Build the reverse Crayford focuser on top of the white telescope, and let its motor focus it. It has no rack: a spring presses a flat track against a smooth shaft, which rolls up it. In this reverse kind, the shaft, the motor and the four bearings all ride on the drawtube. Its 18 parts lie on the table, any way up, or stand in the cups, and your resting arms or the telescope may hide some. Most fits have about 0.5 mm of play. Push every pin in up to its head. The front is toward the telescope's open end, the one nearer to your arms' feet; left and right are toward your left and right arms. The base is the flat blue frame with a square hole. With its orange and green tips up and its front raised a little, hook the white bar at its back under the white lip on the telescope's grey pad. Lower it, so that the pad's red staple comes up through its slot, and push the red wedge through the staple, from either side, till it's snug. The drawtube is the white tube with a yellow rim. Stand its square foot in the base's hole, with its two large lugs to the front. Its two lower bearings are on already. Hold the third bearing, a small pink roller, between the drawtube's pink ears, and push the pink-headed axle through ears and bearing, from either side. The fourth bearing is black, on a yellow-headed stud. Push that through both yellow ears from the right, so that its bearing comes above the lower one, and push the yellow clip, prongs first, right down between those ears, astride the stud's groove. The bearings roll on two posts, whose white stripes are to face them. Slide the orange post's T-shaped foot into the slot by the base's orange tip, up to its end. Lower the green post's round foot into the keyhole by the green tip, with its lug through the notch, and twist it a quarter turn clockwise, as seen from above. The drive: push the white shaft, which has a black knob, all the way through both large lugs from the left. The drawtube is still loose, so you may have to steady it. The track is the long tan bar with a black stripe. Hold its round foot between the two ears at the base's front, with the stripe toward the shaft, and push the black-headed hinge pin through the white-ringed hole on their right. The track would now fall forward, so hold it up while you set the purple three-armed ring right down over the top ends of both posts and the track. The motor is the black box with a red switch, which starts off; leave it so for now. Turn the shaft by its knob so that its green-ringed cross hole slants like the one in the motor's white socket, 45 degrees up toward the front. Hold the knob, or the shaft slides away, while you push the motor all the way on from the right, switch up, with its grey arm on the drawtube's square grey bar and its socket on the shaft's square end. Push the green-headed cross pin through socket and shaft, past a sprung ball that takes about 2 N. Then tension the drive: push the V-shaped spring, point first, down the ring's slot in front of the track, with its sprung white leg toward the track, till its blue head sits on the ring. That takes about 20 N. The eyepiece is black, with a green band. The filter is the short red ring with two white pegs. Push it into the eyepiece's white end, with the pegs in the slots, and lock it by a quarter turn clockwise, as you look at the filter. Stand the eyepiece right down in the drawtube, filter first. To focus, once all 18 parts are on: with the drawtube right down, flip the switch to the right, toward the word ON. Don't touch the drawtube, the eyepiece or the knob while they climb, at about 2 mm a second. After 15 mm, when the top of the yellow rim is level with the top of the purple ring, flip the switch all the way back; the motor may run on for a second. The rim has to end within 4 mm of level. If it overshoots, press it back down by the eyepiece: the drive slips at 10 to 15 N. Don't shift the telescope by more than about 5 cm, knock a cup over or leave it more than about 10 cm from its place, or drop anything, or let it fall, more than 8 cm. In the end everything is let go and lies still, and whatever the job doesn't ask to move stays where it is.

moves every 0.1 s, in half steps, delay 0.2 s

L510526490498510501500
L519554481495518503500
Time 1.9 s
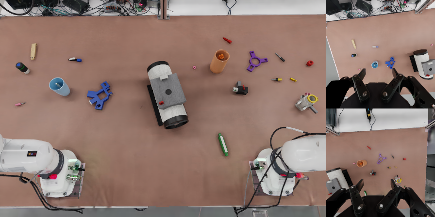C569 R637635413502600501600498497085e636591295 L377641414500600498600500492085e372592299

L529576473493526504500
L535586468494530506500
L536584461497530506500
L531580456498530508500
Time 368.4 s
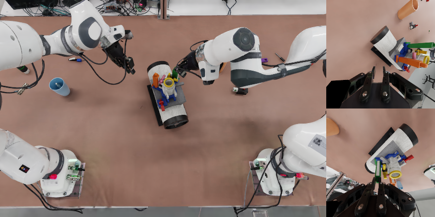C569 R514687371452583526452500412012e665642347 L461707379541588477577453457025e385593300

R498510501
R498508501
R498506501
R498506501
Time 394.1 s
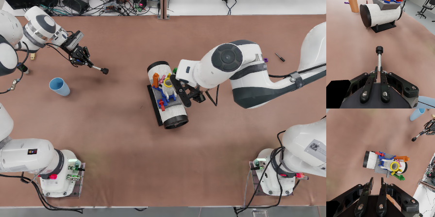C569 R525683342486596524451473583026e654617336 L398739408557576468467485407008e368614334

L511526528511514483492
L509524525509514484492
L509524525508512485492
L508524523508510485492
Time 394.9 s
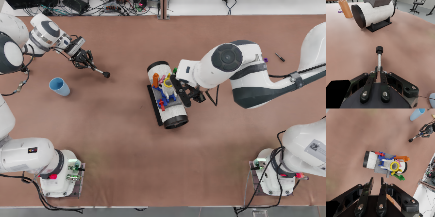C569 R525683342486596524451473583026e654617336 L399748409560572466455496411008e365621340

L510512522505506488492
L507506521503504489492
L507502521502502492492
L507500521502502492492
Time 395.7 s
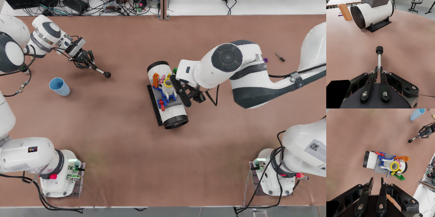C569 R525683342486596524451473583026e654617336 L400751411562571467452501412008e364624342

hold
L501496497
L500494496
L500496496
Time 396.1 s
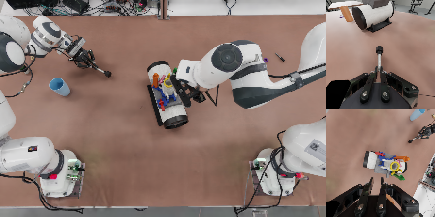C569 R525683342486596524451473583026e654617336 L400752413564569466452501412008e363626344

L497496495
L497498495
L497498495
L497498495
L497498495
L499508494
L499516494497500499492
L499522494
L500522496
L500526496496500497492
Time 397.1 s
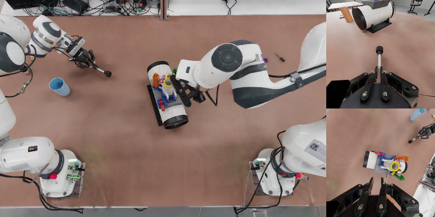C569 R525683342486596524451473583026e654617336 L400752413564569466452501412008e363627344

L499528498
L498530501
L498528505
L499528507
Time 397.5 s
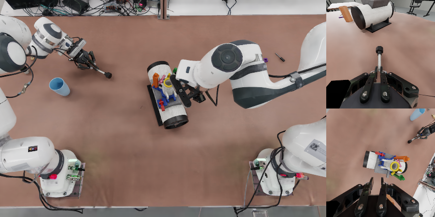C569 R525683342486596524451473583026e654617336 L400754411564568465452500412008e362628345

L498522510
L499518512e487520509
L498516513e487518509
L498514513
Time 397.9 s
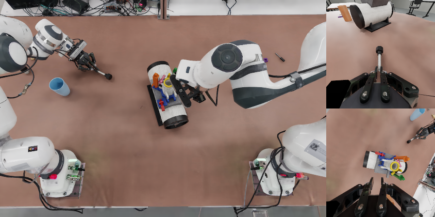C569 R525683342486596524451473583026e654617336 L401756410565567464452499412008e362629345

L495516512
L495518512
L497518511
L499514507
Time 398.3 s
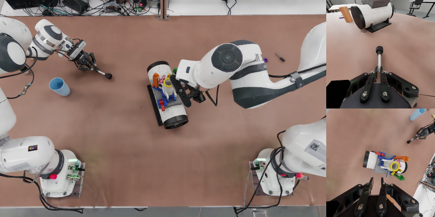C569 R525683342486596524451473583026e654617336 L400756411565567465452500412008e361630346

L500508504
hold
hold
L499496498
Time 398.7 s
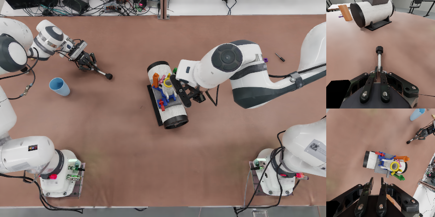C569 R525683342486596524451473583026e654617336 L400758412565567465452501412008e361631346

L499496498
L499496498
L499496498
L501496497
L501496497
L501496497
L501496497
L499498498500500500514
L500500500500500500514
L500500500500500500514
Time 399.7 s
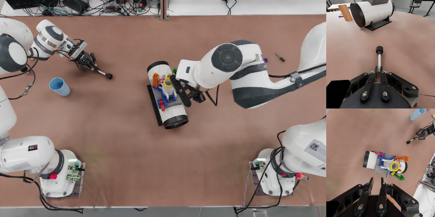C569 R525683342486596524451473583026e654617336 L400758412565567465452501412008e361632347

L500500500500500500506
L491490505
L482480509
L467466515498498501500
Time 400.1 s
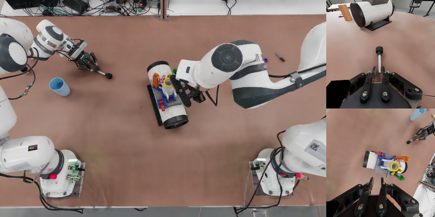C569 R525683342486596524451473583026e654617336 L400758412565567465452501412022e360631346

L458454518496498502500
L462454514489492513500
L469460510482488521500
L483468502475484529500
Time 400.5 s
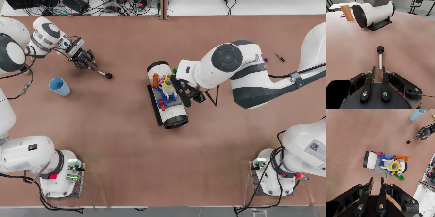C569 R525683342486596524451473583026e654617336 L396753416565568466454499411022e360631346

L494476497471480536500
L500482496471478538500
L502482495472478540500
L501482493473478539500
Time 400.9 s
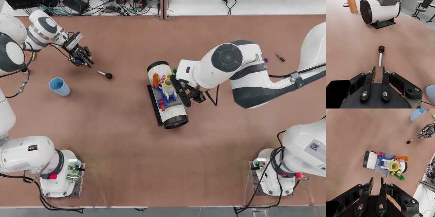C569 R525683342486596524451473583026e654617336 L393750417559572464464484408022e361629345

L498480492474476541500
L496480493474474541500
L498480492477474542500
L500480491479472541500
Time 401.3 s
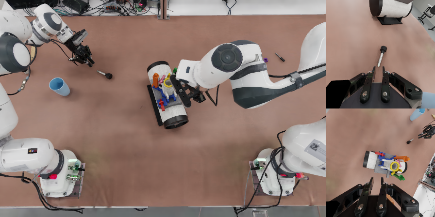C569 R525683342486596524451473583026e654617336 L394748416549578461481465408022e367627344

L502480490480472543500
L502480487482470542500
L504478486484470543500
L506478486486470542500
